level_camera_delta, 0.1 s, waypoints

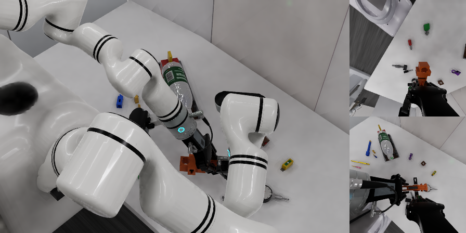R 134 893 602, 3 96 27, 99 0 -10, 8. L 92 906 646, 50 87 -4, 10 0 100, 19. Camera 1012, 0 75 66, 100 0 0

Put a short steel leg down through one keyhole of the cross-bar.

R500510500499499499492 L499500500500500500481
